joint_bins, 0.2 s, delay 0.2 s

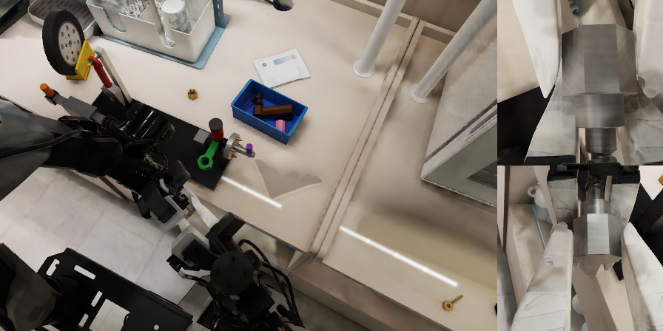R joints 64 140 -55 -69 -1 -19, 245 183 104, 43 86 -26, 88 -34 33, 28. L joints -10 111 -41 10 -34 103, 261 193 71, 10 -54 -84, -88 35 -33, 23. Camera 145 13 695, 35 17 -92, 44 -90 0

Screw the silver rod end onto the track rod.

102 113 140 125 172 128 0 134 123 121 145 127 136 95
